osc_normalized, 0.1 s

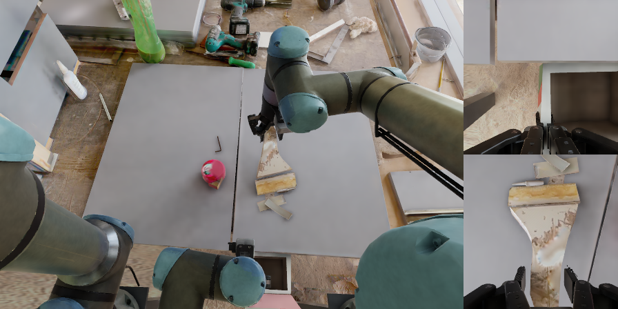R 476 -88 107, -5 1 -100, -18 98 2, 49. L 106 -21 -27, 5 -5 -100, -3 -100 5, 5. Camera 75 1 765, 46 3 -89, 3 -100 -2

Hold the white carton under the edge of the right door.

[-0.059, -0.049, 0.000, 0.000, 0.002, -0.077, 0.80, 0.029, -0.038, -0.001, 0.000, 0.000, 0.000, 0.99]
